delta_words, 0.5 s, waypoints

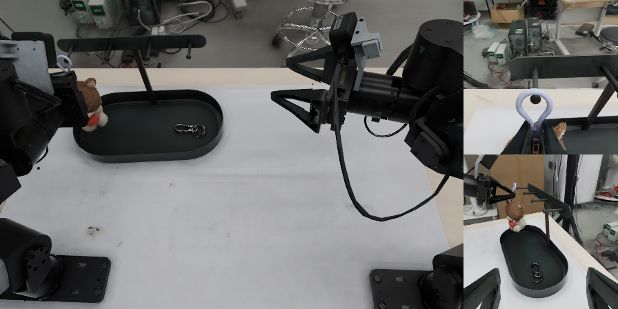R 77 353 330, -92 12 36, 37 1 93, 68. L -266 382 366, -2 31 95, 100 0 2, 9. Camera 554, -1 86 50, 100 1 0

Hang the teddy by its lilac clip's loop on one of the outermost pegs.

R right 0 open 1 L down 4 away 9 tipaway 0 close 9
